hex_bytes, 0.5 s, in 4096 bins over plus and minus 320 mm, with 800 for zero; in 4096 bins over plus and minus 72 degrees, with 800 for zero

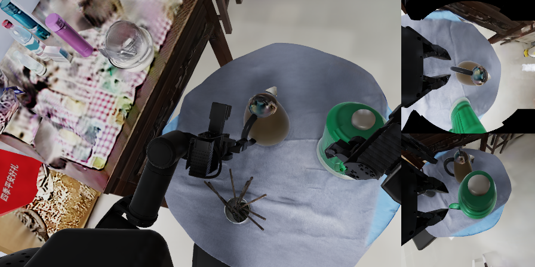R 123 769 181, -15 97 18, 65 24 -73, 51. L -159 841 300, 17 88 44, 93 0 -36, 49. Camera 1062, -29 89 35, 95 31 0

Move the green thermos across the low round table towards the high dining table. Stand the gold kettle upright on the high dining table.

80481B8567C580480088982180C86A7DB7C0862888
